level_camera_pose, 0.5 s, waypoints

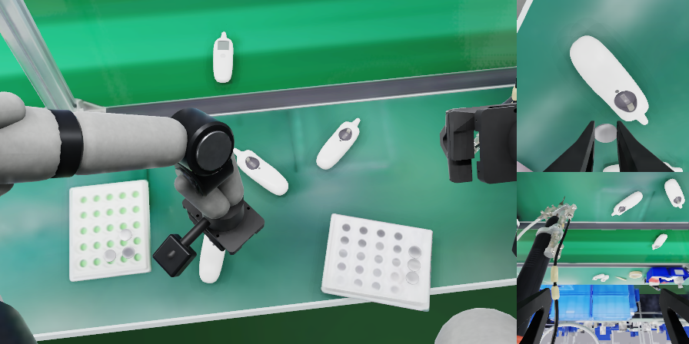R 237 498 292, -7 83 56, -99 0 -12, 89. L -50 799 297, -2 100 2, -70 -3 71, 18. Camera 860, 0 89 45, 100 0 0
R559625323493583556401500488089 L488700324498600502430497571018

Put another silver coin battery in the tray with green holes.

L459701331500600500414500552014
